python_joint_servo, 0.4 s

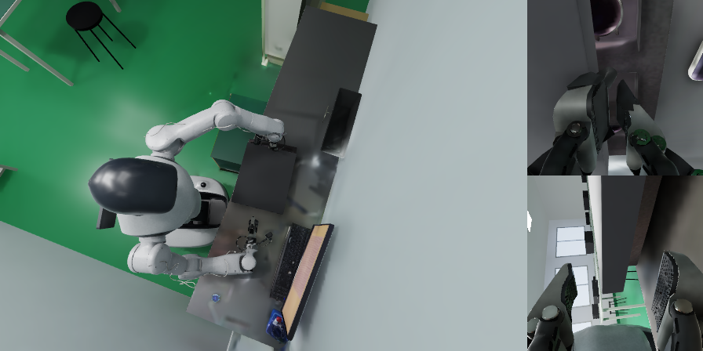R joints -69 -71 78 -66 9 -15 81, 385 -67 74, 6 98 -17, 5 -18 -98, 61. L joints -17 -63 73 -55 130 14 44, 497 402 68, 0 0 -100, 23 97 0, 0. Camera 447 -107 1373, -1 23 -97, 100 3 0
right.servo_j([-1.197, -1.246, 1.357, -1.150, 0.151, -0.266, 1.405])
right.gripper.move(0.061)
left.servo_j([-0.295, -1.097, 1.276, -0.952, 2.271, 0.250, 0.770])
left.gripper.move(0.000)

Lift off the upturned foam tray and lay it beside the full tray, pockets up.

right.servo_j([-1.079, -1.278, 1.216, -0.922, 0.295, -0.340, 1.411])
right.gripper.move(0.060)
left.servo_j([-0.390, -1.016, 1.315, -0.980, 2.308, 0.314, 0.812])
